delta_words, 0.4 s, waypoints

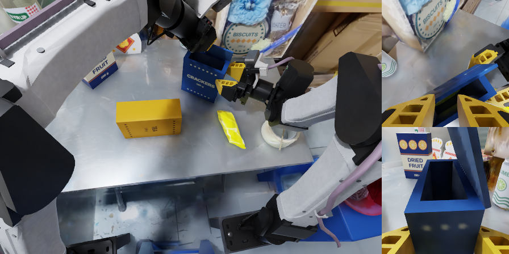R 130 441 363, -89 8 44, 44 0 90, 46. L 63 337 391, 58 70 42, 60 -2 -80, 19. Camera 551, 8 91 41, 100 -9 0

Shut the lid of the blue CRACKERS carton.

R close 10 L right 12 down 10 away 24 ccw 12 tipleft 1 open 1
